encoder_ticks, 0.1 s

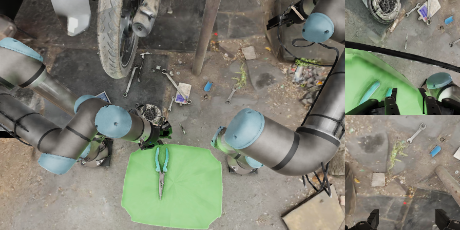R joints 61 -103 89 -95 -71 -41, 510 -452 458, 43 13 -90, -27 96 1, 88. L joints -28 -120 114 -103 -75 29, 15 9 356, 9 -39 -92, 56 -74 37, 36. Camera -150 -22 1049, 36 1 -93, 4 -100 1
2741,876,3057,968,1235,1578,88,1732,685,3349,880,1197,2382,36

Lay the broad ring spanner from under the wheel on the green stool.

2741,876,3057,968,1235,1578,88,1758,660,3367,857,1209,2352,36
